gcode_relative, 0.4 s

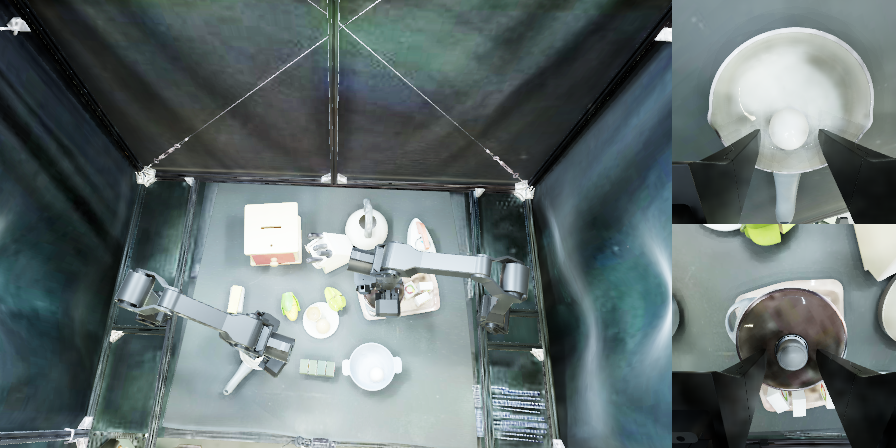R 69 -161 93, 1 0 -100, 100 0 1, 46. L -103 181 31, -9 7 -99, -54 -84 -1, 52. Camera -262 -34 1329, 38 1 -92, 2 -100 0

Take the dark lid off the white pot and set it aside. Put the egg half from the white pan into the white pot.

T1 G91 G1 X0.2 Y0.4 Z-2.2 A0.0 B0.0 C0.0 S17.1
T2 G91 G1 X0.0 Y0.9 Z-2.6 A0.1 B0.0 C0.0 S30.4
